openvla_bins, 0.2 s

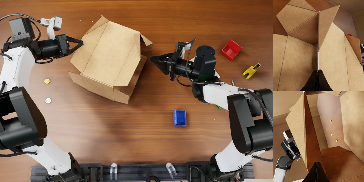R 61 -113 822, -90 -31 30, 8 56 82, 0. L -202 -168 813, 77 -28 58, 60 0 -80, 3. Camera 908, 0 -30 -95

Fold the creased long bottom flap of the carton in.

99 143 107 144 134 121 0 128 128 128 129 128 128 0
